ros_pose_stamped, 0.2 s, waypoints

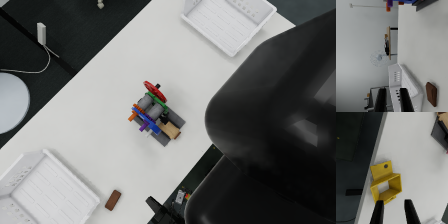R 51 -255 77, 49 24 -84, 77 33 55, 32. L 100 263 183, 98 0 -17, -17 0 -98, 20. Camera 170 86 932, 13 -14 -98, -75 -66 0
right_pose: {position: {x: 0.0505, y: -0.2546, z: 0.0774}, orientation: {x: 0.526, y: 0.801, z: 0.246, w: 0.146}}
right_gripper: {position: 0.0324}
left_pose: {position: {x: 0.1000, y: 0.2635, z: 0.1832}, orientation: {x: -0.542, y: 0.541, z: -0.454, w: 0.456}}
left_gripper: {position: 0.0202}

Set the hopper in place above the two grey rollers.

right_pose: {position: {x: 0.0220, y: -0.2746, z: 0.0643}, orientation: {x: 0.487, y: 0.836, z: 0.219, w: 0.129}}
right_gripper: {position: 0.0322}
left_pose: {position: {x: 0.0999, y: 0.2636, z: 0.1831}, orientation: {x: -0.542, y: 0.541, z: -0.454, w: 0.455}}
left_gripper: {position: 0.0198}
